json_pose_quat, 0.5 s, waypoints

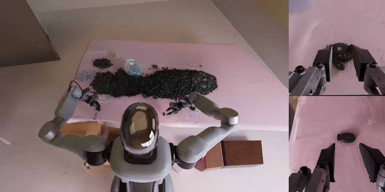R 475 -191 32, -5 63 -77, 100 6 -2, 36. L 506 419 60, 17 -37 -91, -91 -42 0, 29. Camera -196 -27 1273, 56 3 -83, 5 -100 0
{"right": {"position": [0.475, -0.191, 0.032], "rotation": [0.252, -0.650, -0.682, -0.223], "gripper": 0.036}, "left": {"position": [0.506, 0.419, 0.060], "rotation": [0.111, 0.824, -0.527, 0.176], "gripper": 0.029}}

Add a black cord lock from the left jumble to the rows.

{"right": {"position": [0.477, -0.196, 0.040], "rotation": [0.252, -0.649, -0.682, -0.225]}, "left": {"position": [0.507, 0.419, 0.060], "rotation": [0.111, 0.824, -0.527, 0.177], "gripper": 0.023}}
